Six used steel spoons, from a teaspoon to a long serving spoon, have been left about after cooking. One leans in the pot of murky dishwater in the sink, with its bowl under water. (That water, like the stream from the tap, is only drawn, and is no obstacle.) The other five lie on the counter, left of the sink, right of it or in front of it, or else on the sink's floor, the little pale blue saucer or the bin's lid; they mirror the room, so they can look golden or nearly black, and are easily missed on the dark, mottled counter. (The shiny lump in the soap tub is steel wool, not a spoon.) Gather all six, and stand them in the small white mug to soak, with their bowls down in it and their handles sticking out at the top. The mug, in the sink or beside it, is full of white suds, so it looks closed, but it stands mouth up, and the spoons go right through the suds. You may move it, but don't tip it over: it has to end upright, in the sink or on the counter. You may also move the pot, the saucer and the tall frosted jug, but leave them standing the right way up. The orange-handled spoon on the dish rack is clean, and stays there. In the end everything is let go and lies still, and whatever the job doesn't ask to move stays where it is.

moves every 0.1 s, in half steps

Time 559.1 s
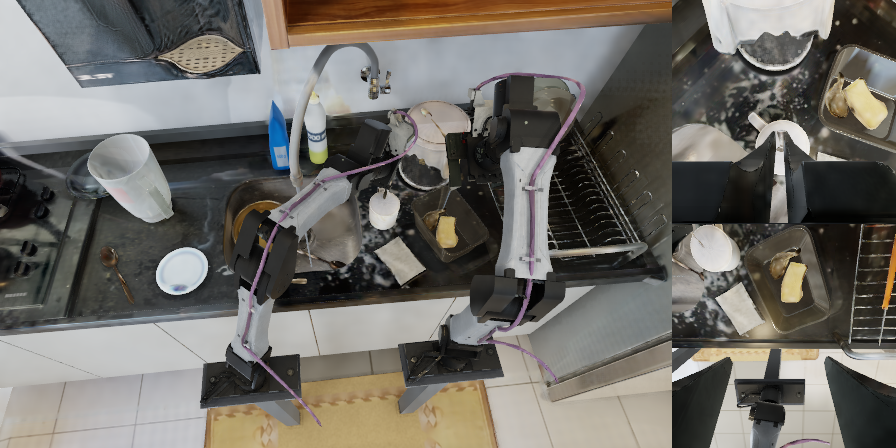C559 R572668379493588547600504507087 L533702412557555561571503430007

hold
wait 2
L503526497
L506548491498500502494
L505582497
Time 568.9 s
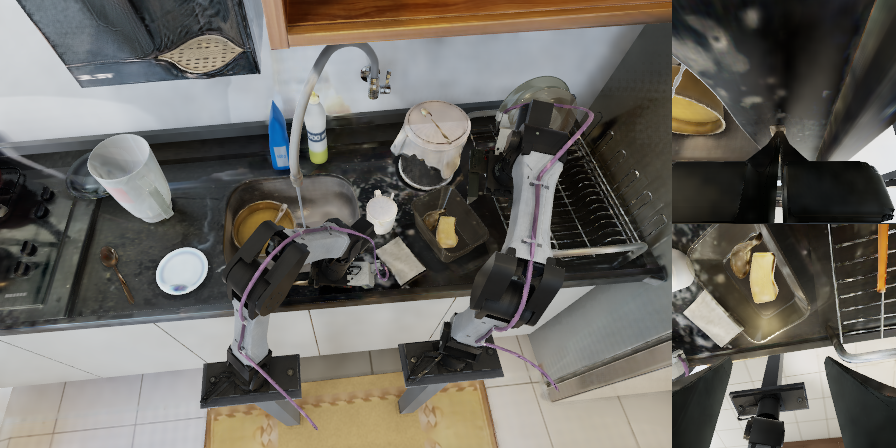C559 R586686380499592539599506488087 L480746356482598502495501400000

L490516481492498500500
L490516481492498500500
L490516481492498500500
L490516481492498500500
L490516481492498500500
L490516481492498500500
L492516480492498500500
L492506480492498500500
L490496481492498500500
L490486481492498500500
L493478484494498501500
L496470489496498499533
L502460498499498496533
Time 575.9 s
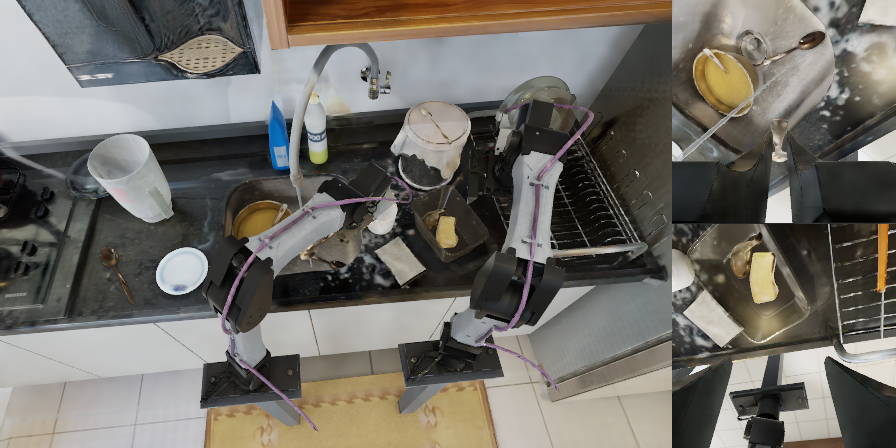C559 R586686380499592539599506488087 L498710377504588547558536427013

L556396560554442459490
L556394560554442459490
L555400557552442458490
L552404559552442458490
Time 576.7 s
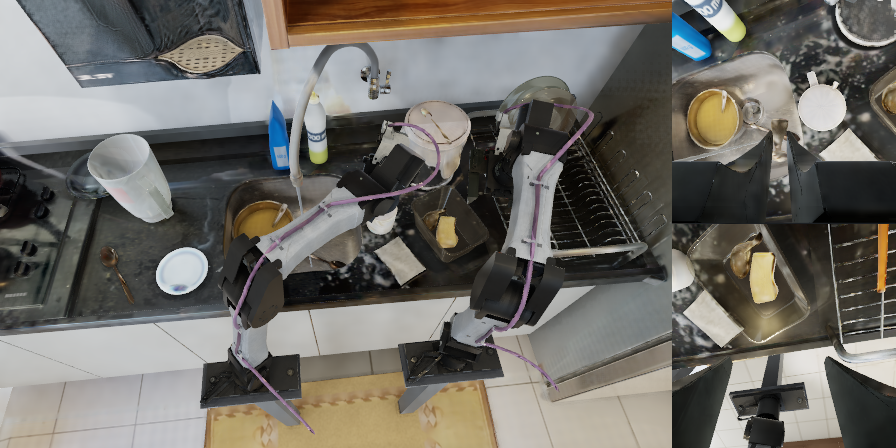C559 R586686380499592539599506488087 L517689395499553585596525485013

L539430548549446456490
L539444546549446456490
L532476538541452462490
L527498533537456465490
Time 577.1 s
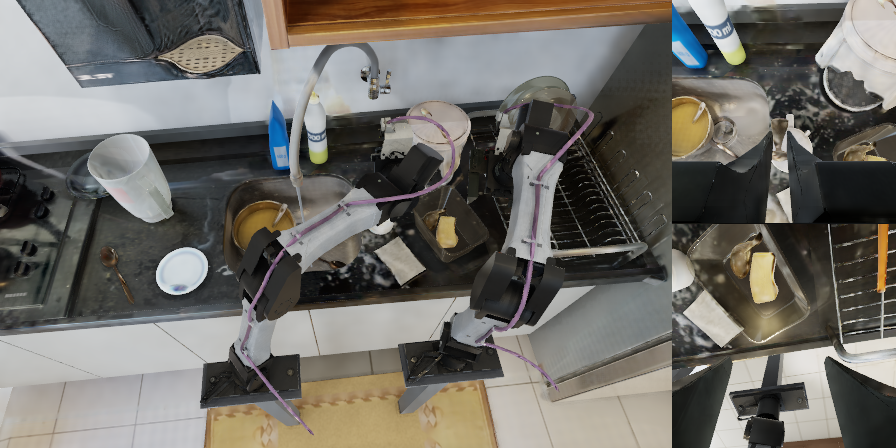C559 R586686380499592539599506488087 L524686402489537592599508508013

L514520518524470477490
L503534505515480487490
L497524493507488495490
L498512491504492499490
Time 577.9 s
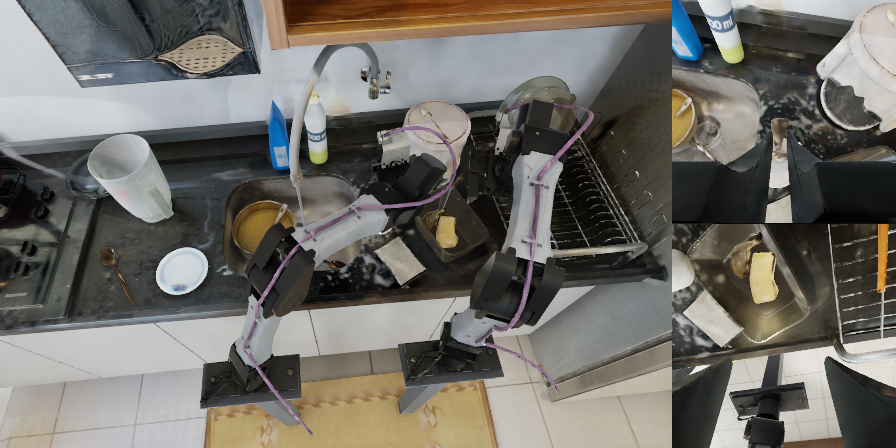C559 R586686380499592539599506488087 L526693405481531593598498520013

L501492494
L501494496
L498496500
hold
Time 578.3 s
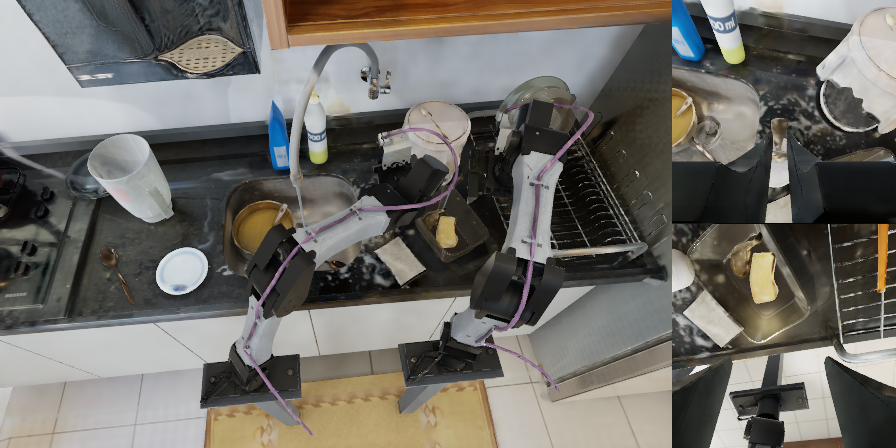C559 R586686380499592539599506488087 L526692405480530593598498522013

hold
hold
L500516500
L498536500502500500490
L498568498
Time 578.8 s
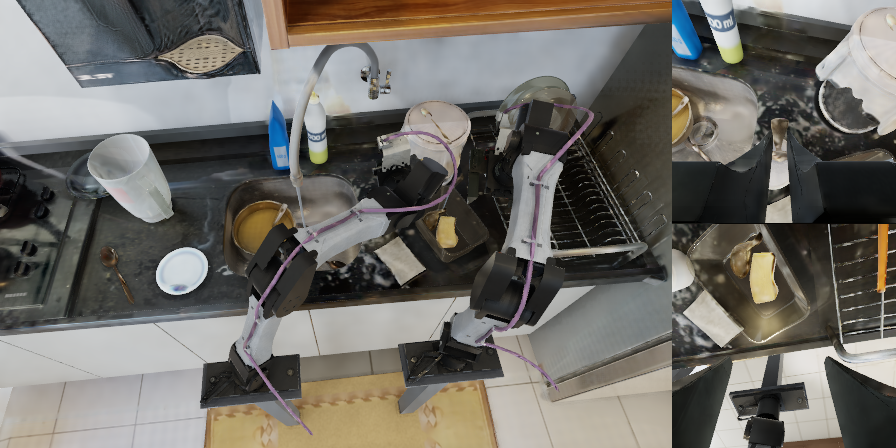C559 R586686380499592539599506488087 L526694405480529594597496522013

L497586495
L497588495
L498586498
L498572498
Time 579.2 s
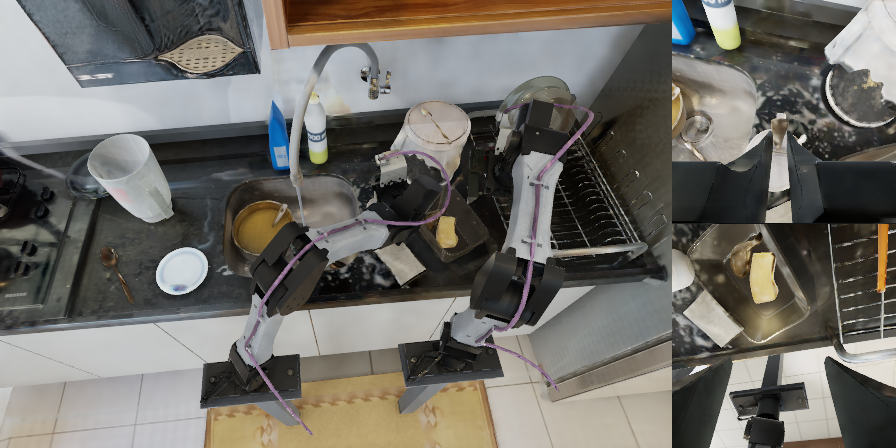C559 R586686380499592539599506488087 L526706405480528594597496522013

L498560500
L498536500
L498522498
L498512500500502502521
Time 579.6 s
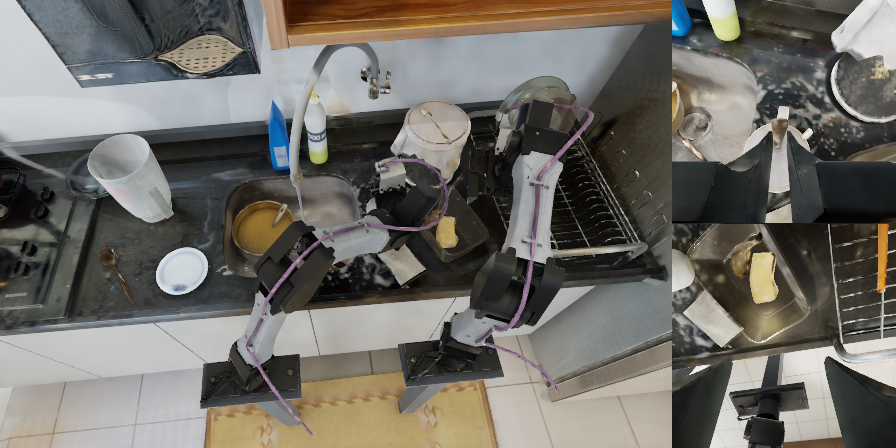C559 R586686380499592539599506488087 L526713405480528594597497522014

L500508500500502500521
L498510498498502502517
L498508498
L498508500
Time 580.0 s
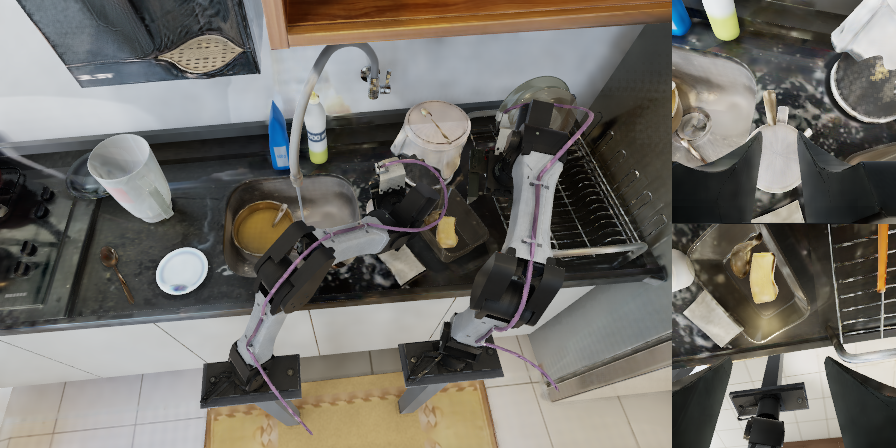C559 R586686380499592539599506488087 L526713405480528594597496522033

L498506500
L500504500
hold
hold
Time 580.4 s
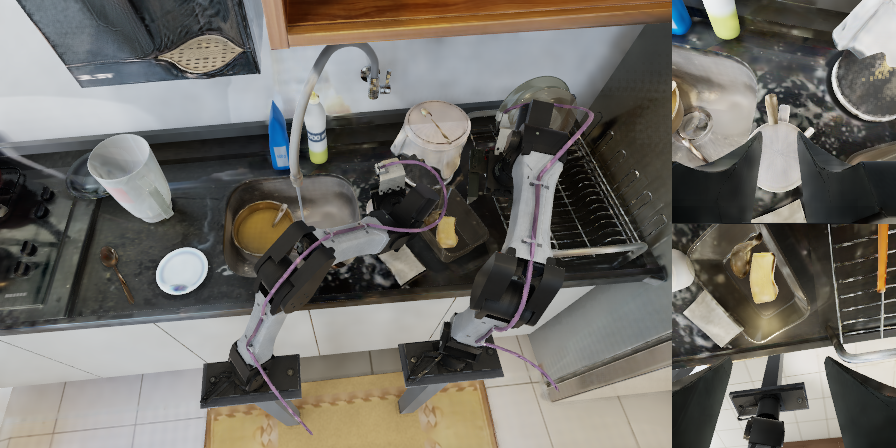C559 R586686380499592539599506488087 L525714404480529594598497522033

hold
hold
hold
hold
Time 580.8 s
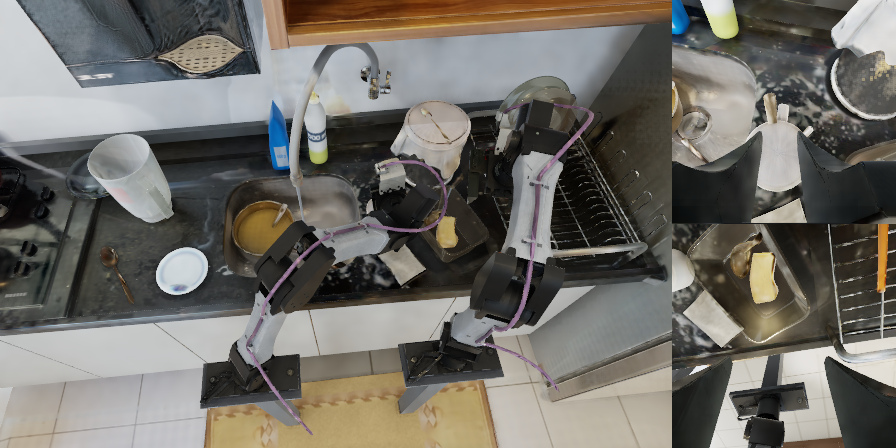C559 R586686380499592539599506488087 L526714404481529594598497521033

R500500500500500500460 L505496477
R500500500500500500460 L512492454
R494496525504494499464 L515464425
R488492553510488500485 L516422411510498494500
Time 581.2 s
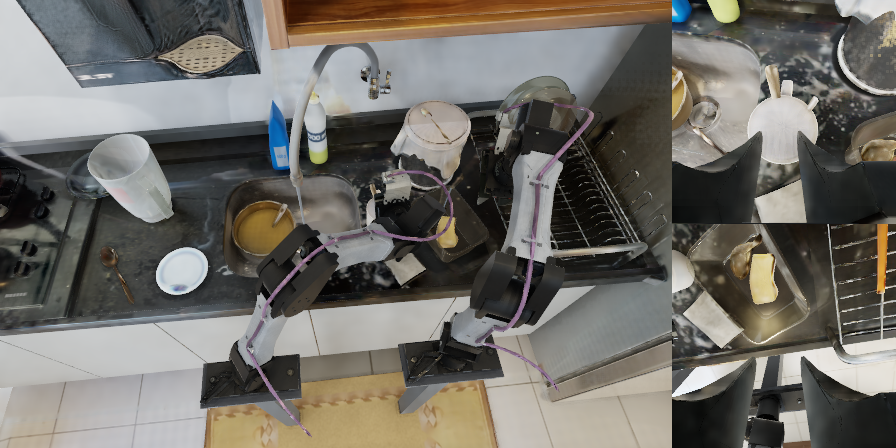C559 R587686381499592540599506488038 L527717396481533592598506518033

R480482598518476502492 L494370417518496482500
R468474626524464503500 L473336426525492473500
R457470646530456505500 L442324446525490469500
R452470651531454507500 L427326459525490469500
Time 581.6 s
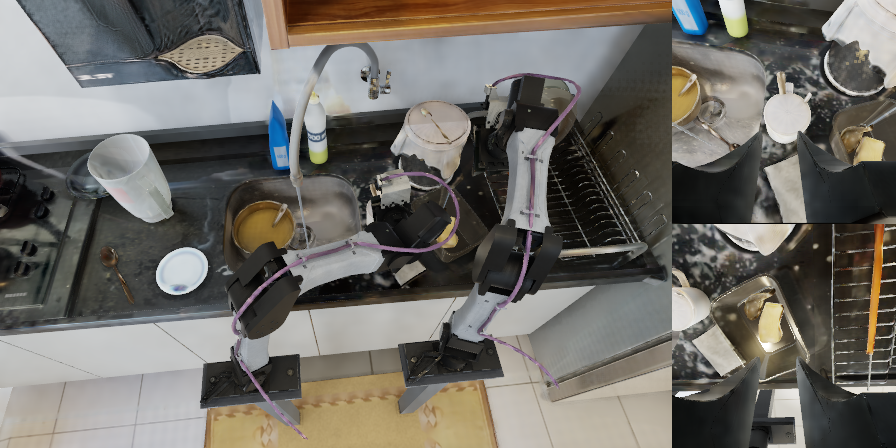C559 R584684403492586551600507504034 L524695384484528595598495518033

R447470652534452505500 L413338468523490470500
R445470652534452505500 L408348471520492474500
R443482643534452505500 L403354474520494476500
R444494639534452505500 L399360477519494478500
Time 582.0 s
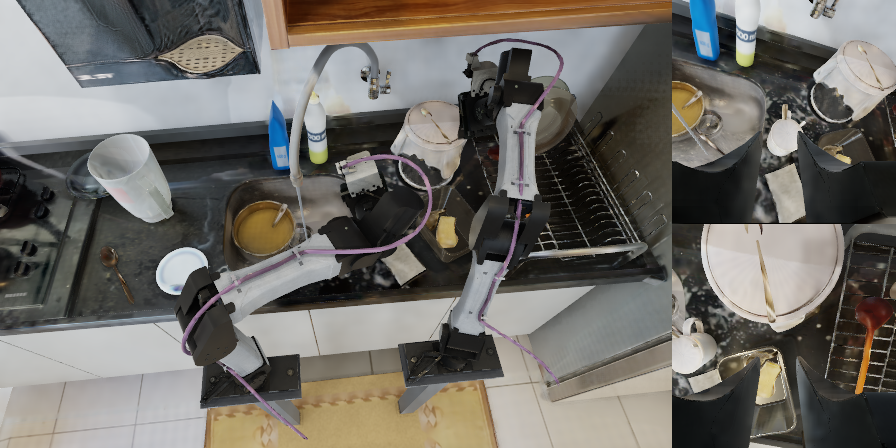C559 R579681430478575563596506527034 L511671379486519597596477518033

R451524600526462504500 L395364474517496479500
R460546569520470502500 L400368471517498481500
R469554522505482503500 L410372474517500479500
R477560493495490503500 L419372476519502478500
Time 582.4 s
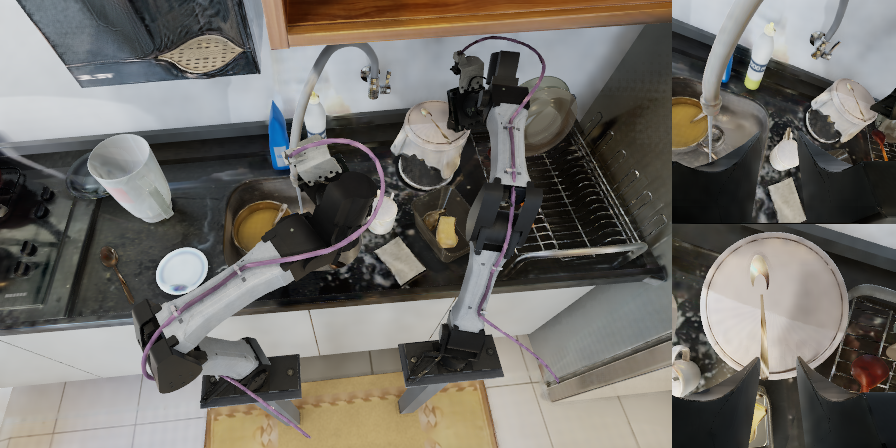C559 R575686442470567568592502538034 L497654376485514598593468518033

R480536487495492503500 L435392477517502481500
R482506488500494502500 L449412480513502487500
R483480492506494501500 L470442487508502492500
R483480492506494501500 L483464492506502493500
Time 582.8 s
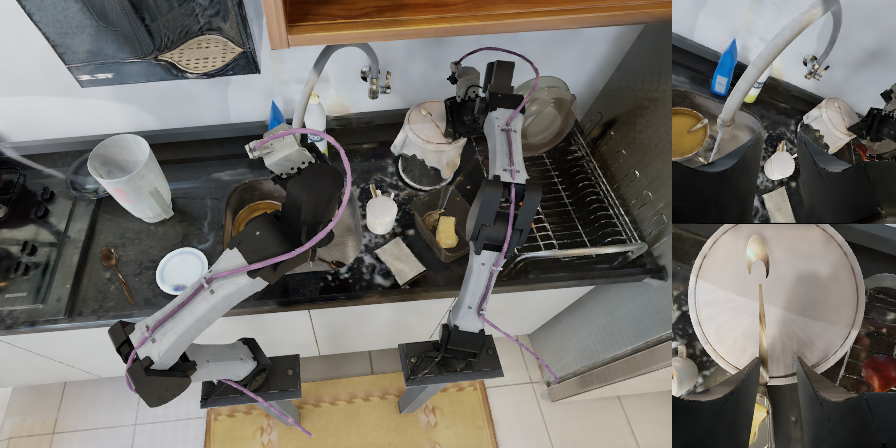C559 R575694441469570565592505539034 L489642374485508599590461517033

R483480492504494501500 L491472494505502495500
R484478490504494501500 L489474493505502495500
R485478493 L489474495505502495500
R487482493 L489474495506500493500
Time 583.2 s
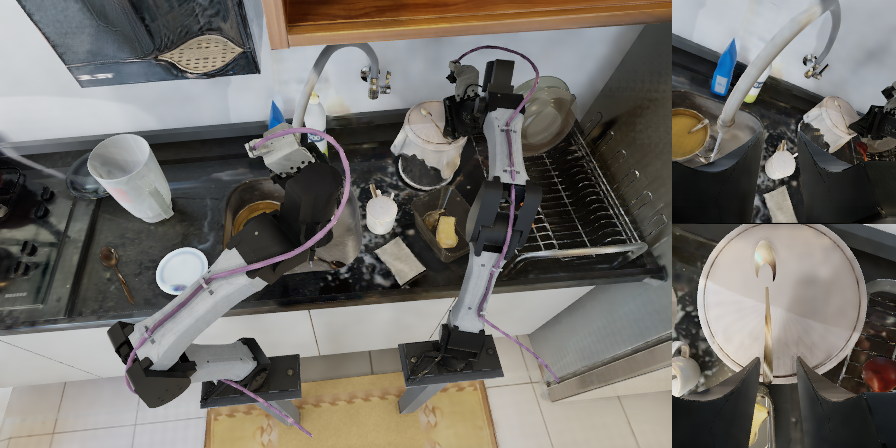C559 R574691441468568566591504541034 L489642374486508599591461516033

R493492494 L491476494506500493500
R497500495 L495480497503500495500
R500506498 L497486497
R500506498 L498494500
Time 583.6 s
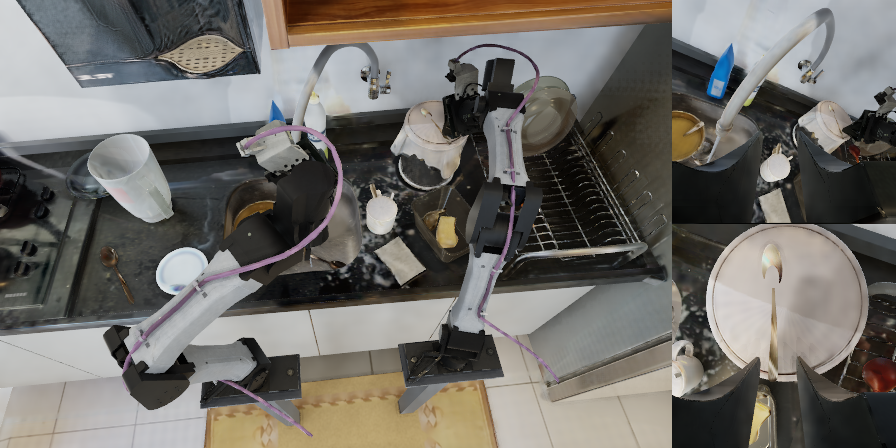C559 R573690440467568566591504541034 L488638373487506599590458515033

R500504500
R500504500 L500504500
hold
R502504500
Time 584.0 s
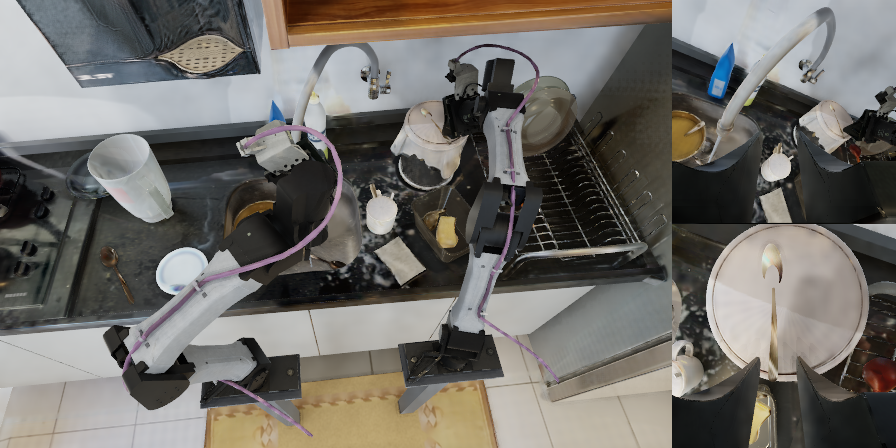C559 R573690440467568565591504541034 L488639373487507599590459515033

hold
hold
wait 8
R496504501
R490508500500496500500
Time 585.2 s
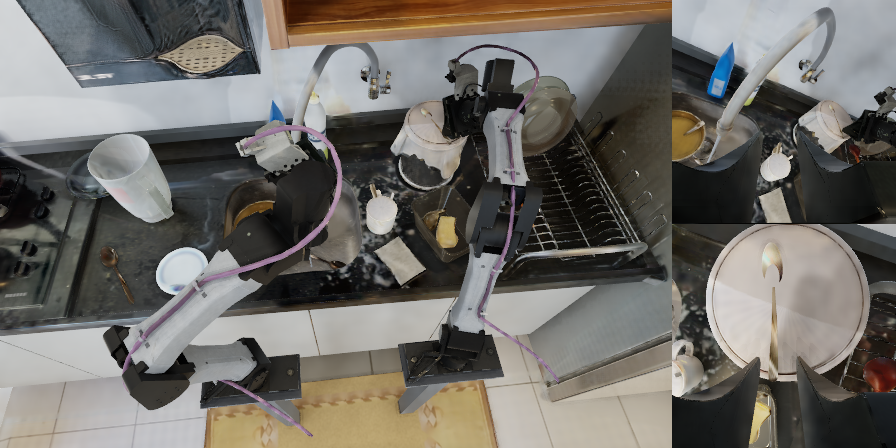C559 R573691440467568565591504541034 L488639373487507599590458515033

R487512501
R489512504
R491512504
R495512505
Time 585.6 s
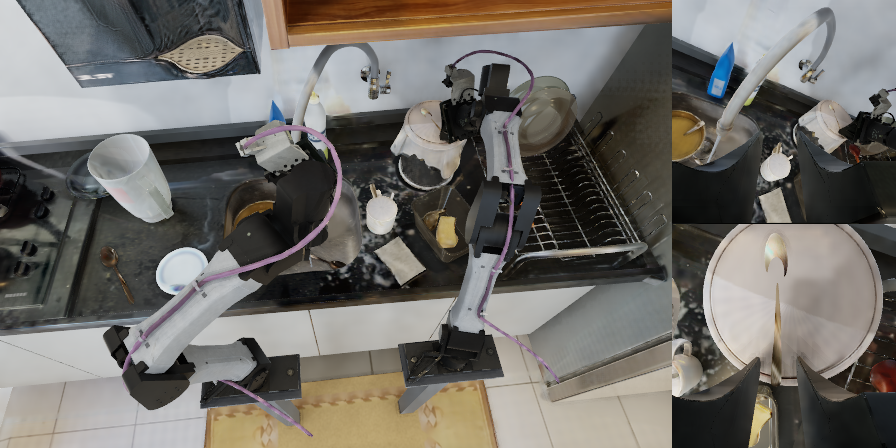C559 R572694440466569564590505542034 L488639373487507599590458515033

R496512501
R496518501
R496516499
R496516499
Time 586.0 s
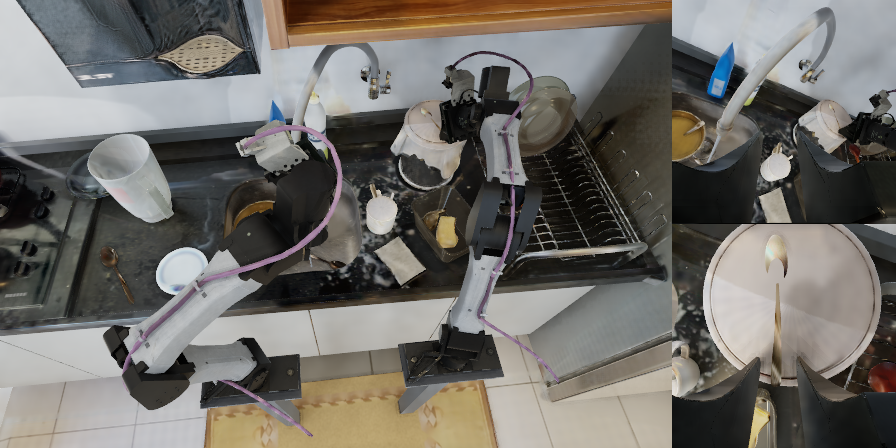C559 R572694440466567566590503543034 L488639373487507599590458515033

R496516499
R496516499
R496516499
R496516499
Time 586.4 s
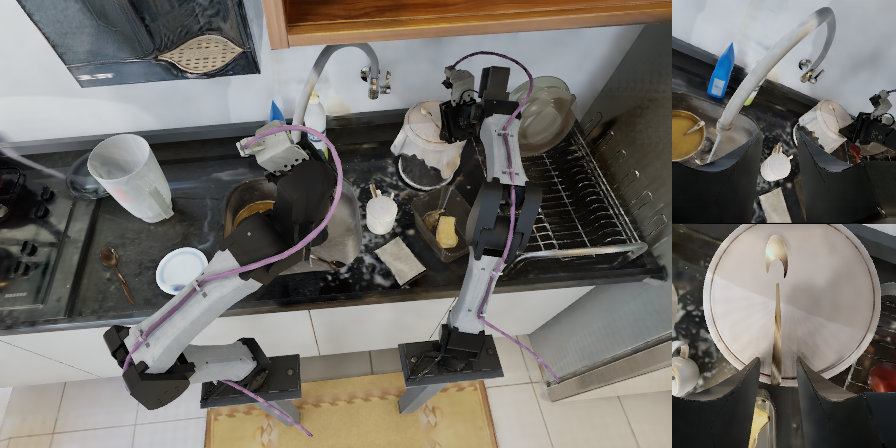C559 R572694440466567566590503543034 L488639373487507599590458515033

R496516499496498501467
R496516499496498501467
R496516499496500501486
R496514499496500501492
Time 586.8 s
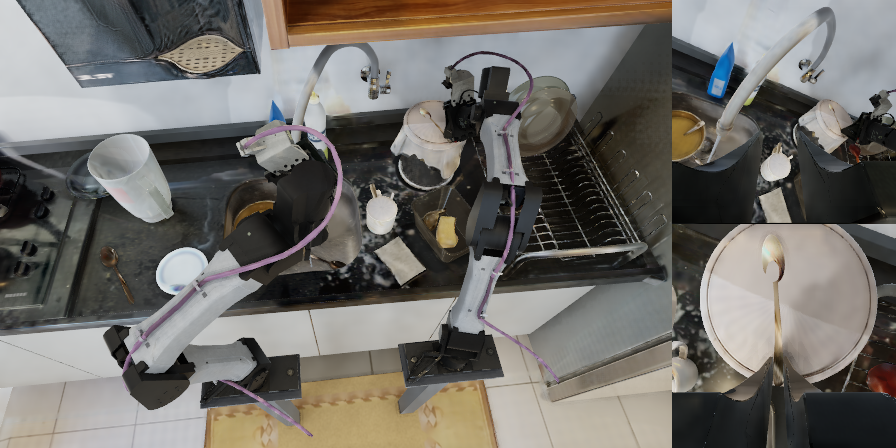C559 R572694441466567566590502543009 L488639373487507599590458515033

R496514499496500501492
R496514499496500501492
R496514499
R496514499
R496514499
R496514499
R496514499
R496514499
R496514499
R496514499
R498490500496498499492
R500464502498496498492
R496428501500502502492
R498398502503508505492
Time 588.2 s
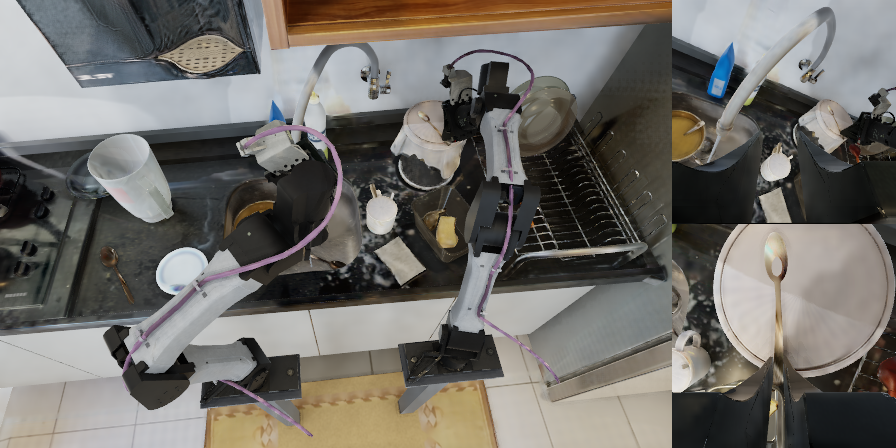C559 R570693437464572559590509544009 L488639373487507599590458515033

R488392491498524516492
R479392485497538524492
R471414473487550532492
R467432466480556536492
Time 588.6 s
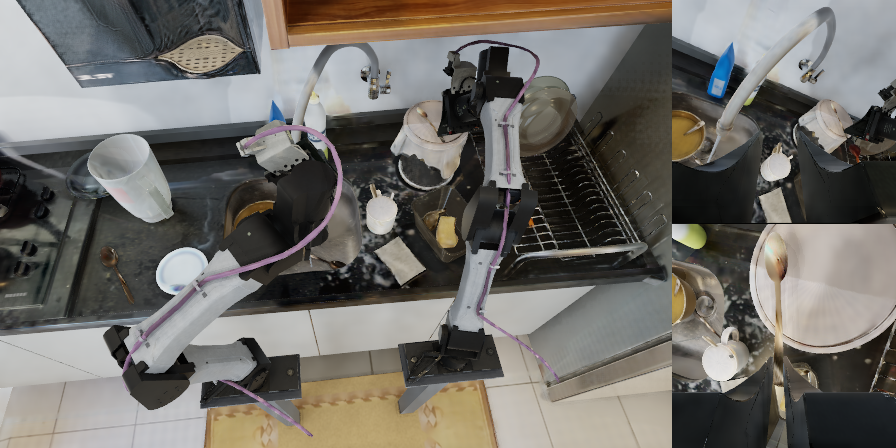C559 R564685431463575555593525527009 L488639373487507599590458515033

R467436464477560538492
R468432462477562538492
R466426462480564536492
R464422461482564535492
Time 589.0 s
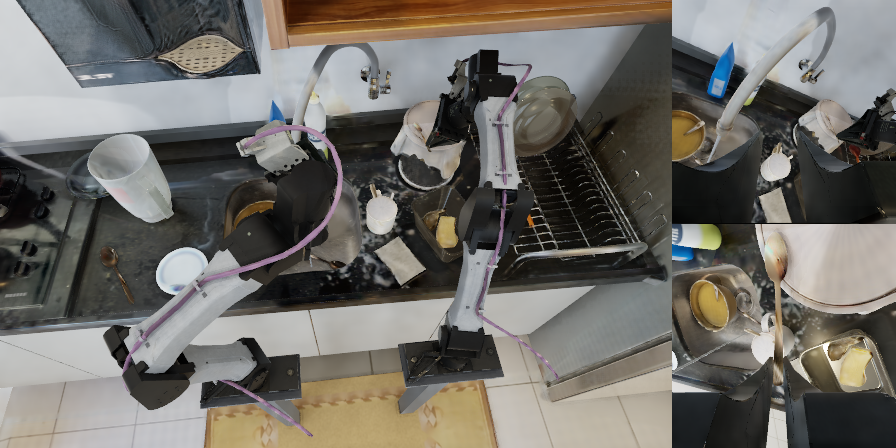C559 R557686422463581545589545492009 L488639373487507599590458515033

R462416459482564535492
R461418452480562534492
R463426455478562534492
R463434457476562534492
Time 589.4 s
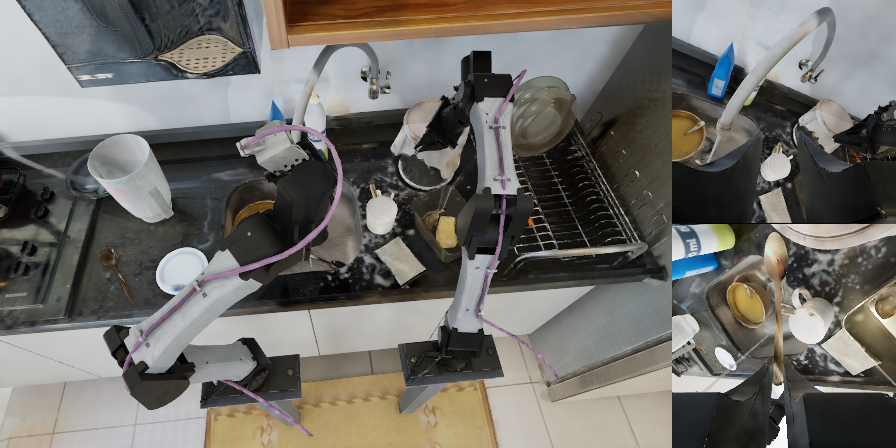C559 R550682415462583540576553462009 L488639373487507599590458515033

R462438461474562533492
R464440461472560533492
R465444465470560532492
R466448470470560534492
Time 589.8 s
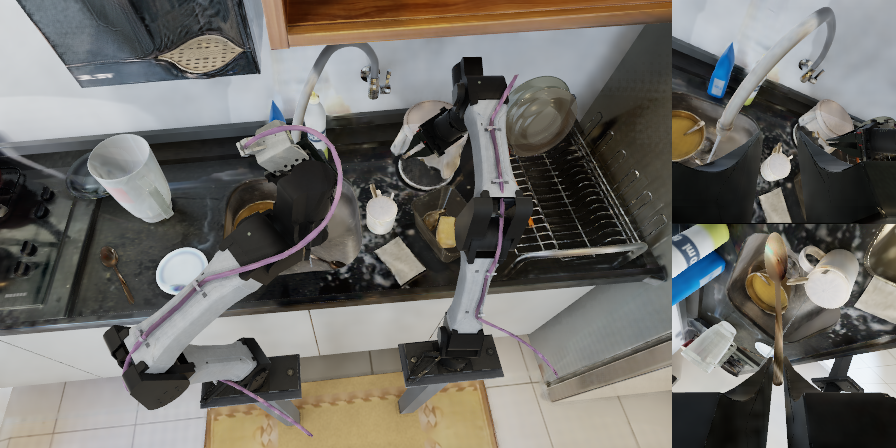C559 R543681407460587530553549431009 L488639373487507599590458515033

R465450474468558532492
R467452474468558532492
R466454476466558531492
R468456477464558531492
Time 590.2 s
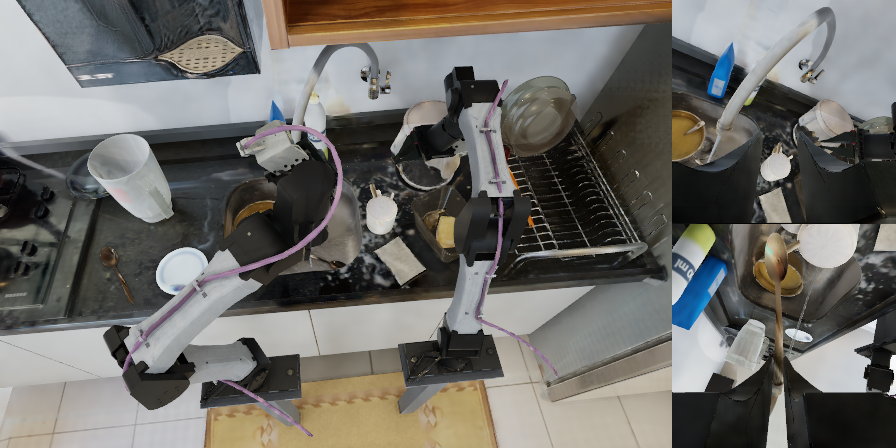C559 R536682402455587519524533409009 L488639373487507599590458515033

R468458478465556529492
R467462480463556529492
R472480486466550525492
R477496491470546522492
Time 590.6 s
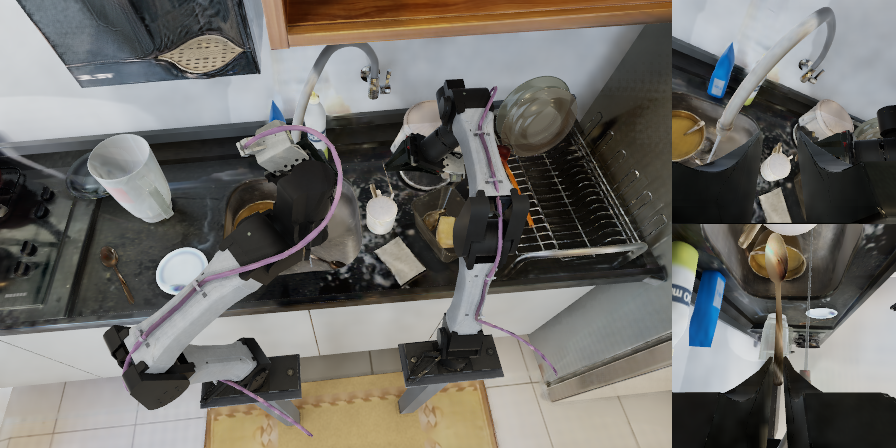C559 R529685398448585507494504400009 L488639373487507599590458515033

R488506497487530513492
R497506503505516507492
R501484504513508505492
R503464503516504504492
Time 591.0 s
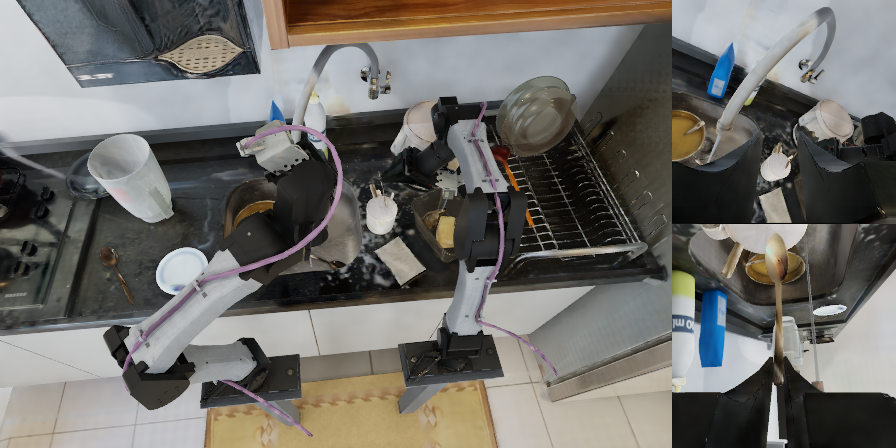C559 R528693397446584503485493401009 L488639373487507599590458515033

R503450505518504502492
R505450507520504502492
R505450507520504502492
R505452507520502502492
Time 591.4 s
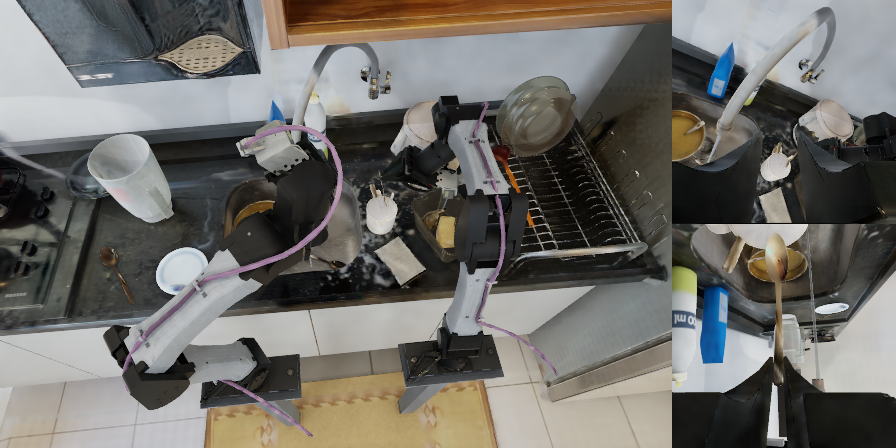C559 R527691397445583506484496401009 L488639373487507599590458515033

R505460505514502501492
R503474507510502500492
R502486509506500499492
R503490507
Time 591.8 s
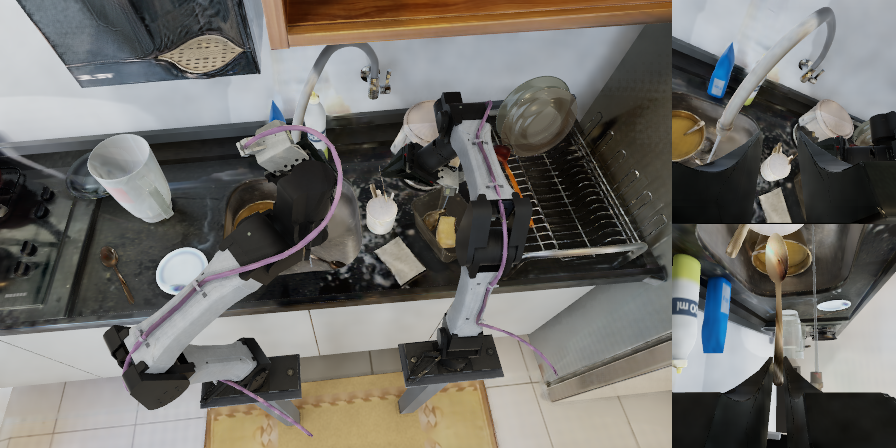C559 R527688397445583509484500401009 L488639373487507599590458515033

R501492506
R502498502
hold
hold
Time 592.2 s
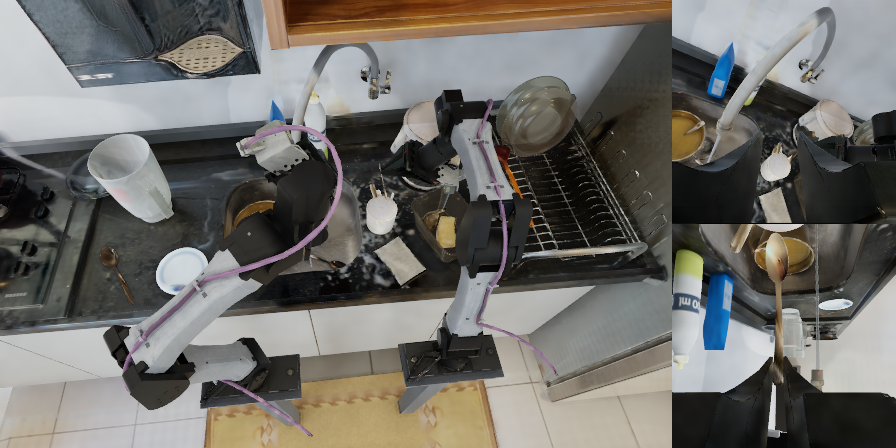C559 R527687398445583510484501401009 L488639373487507599590458515033

hold
R500520500
R500536498499500496492
R499566494
R501588488493500496492
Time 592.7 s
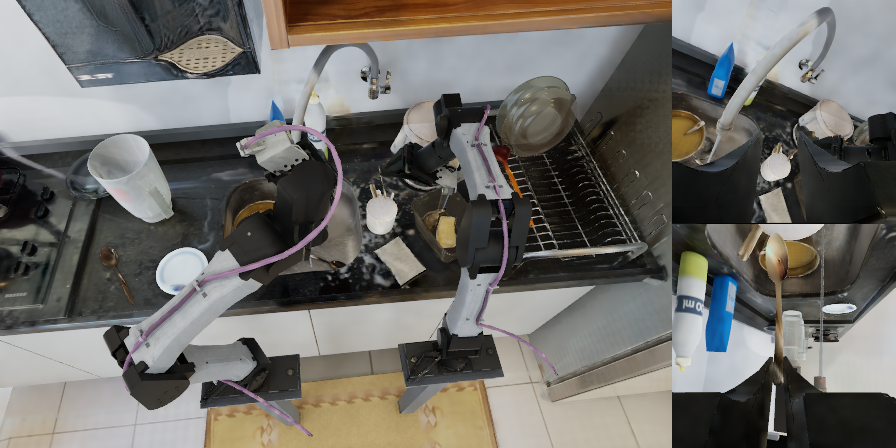C559 R527692399445582513484505401009 L488639373487507599590458515033

R503594486493502496492
R504590484493502496492
R504578484493502496492
R504568484493502496492
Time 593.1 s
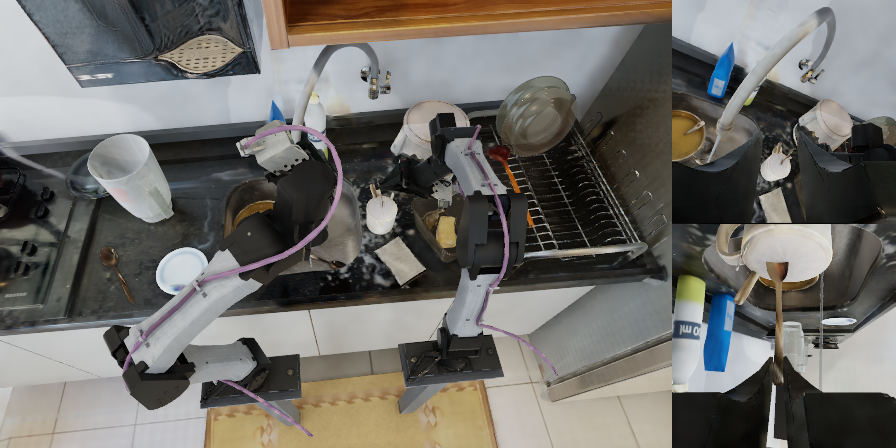C559 R527704399445582513484504401009 L488639373487507599590458515033

R503558486493502496492
R503556486493500496492
R503544486493502496492
R503536486493502496492
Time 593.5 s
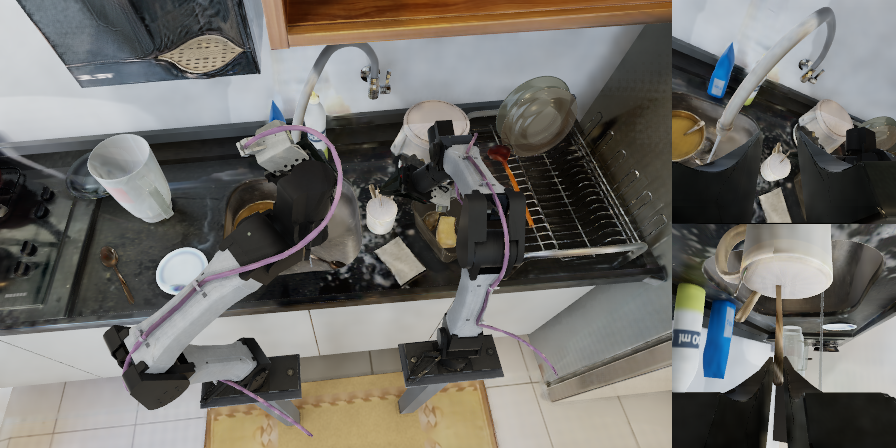C559 R527709399445582513484505401009 L488639373487507599590458515033

R503530486491500496525
R503526486493502496525
R503524488493502496519
R503524488493502496500
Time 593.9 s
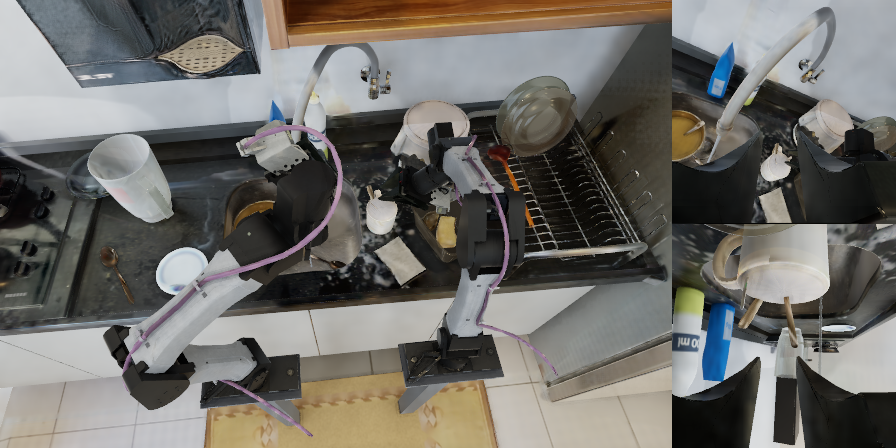C559 R527710399445583513484504401033 L488639373487507599590458515033

R502518490493500496500
R502514492
R499510496
R499510496
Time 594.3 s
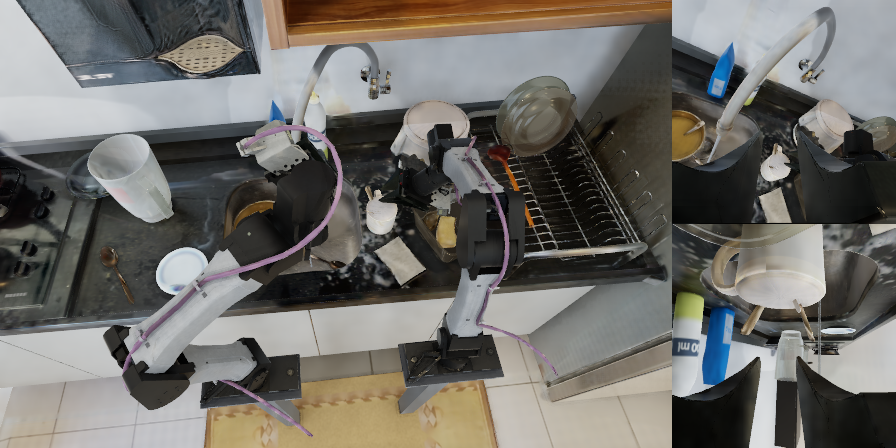C559 R528711398446584512483503401033 L488639373487507599590458515033

R499508496
R499508496
R498506498
R498506500
R498504500
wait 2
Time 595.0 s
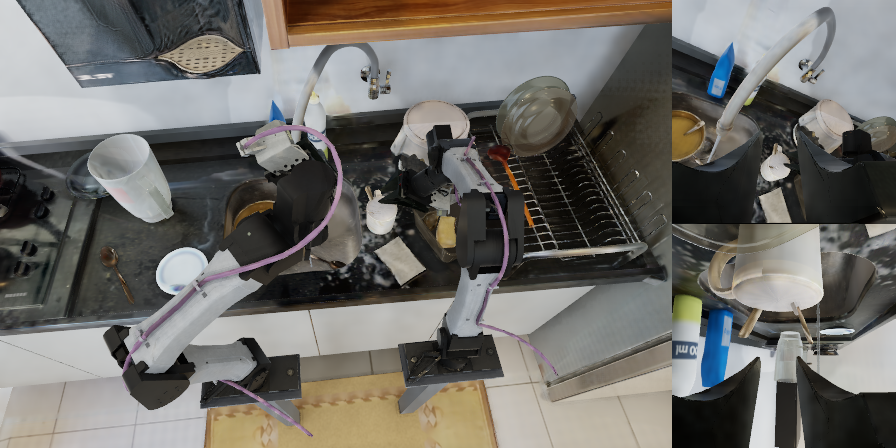C559 R528712398447584511484502401033 L488639373487507599590458515033

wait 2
R519478498500504502500
R536456494500506502500
R537428498508498502500
R535402510520490500500
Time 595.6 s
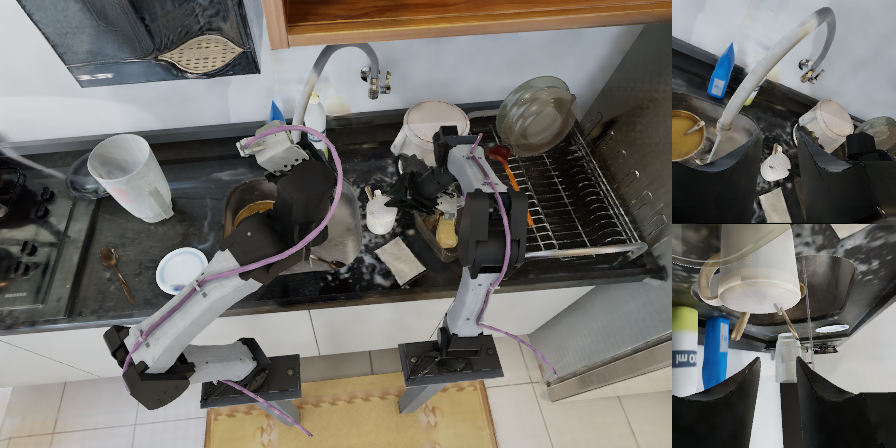C559 R532709394447585504483494402033 L488639373487507599590458515033

R500404516533472497500
R474420515540460495500
R446446512545448492500
R422466509544438487500
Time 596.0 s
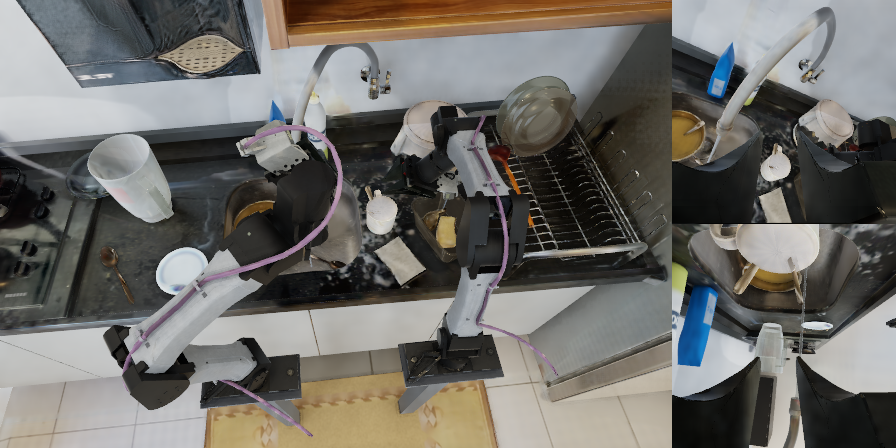C559 R527698395448585508503511401033 L488639373487507599590458515033

R413488511542436487500
R414500516542436485500
R420508517540440486500
R423508524543442489500
